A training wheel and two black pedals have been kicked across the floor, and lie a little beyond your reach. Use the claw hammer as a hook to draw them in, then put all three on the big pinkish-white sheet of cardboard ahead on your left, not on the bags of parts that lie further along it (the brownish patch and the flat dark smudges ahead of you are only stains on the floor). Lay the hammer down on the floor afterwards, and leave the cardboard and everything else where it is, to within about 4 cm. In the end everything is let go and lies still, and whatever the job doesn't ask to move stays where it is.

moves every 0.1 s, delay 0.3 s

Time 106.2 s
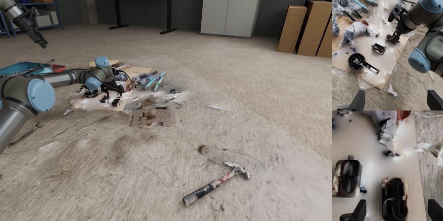C530 R411651569504589546599500490088 L335564540546587520537502407087

hold
hold
hold
hold
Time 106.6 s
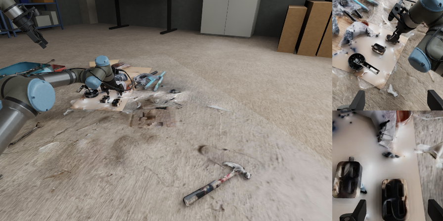C530 R412651569505589546599500490088 L335564540546587520537502407087

hold
hold
hold
hold
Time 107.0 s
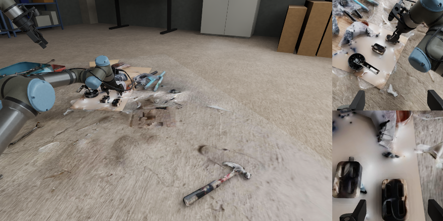C530 R412651569504588546599500490088 L335564540546587520537502407087

hold
hold
hold
hold
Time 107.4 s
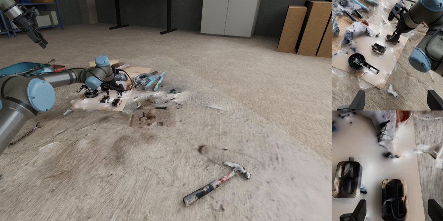C530 R412651569505588546599500490088 L335564540546587520537502407087

done
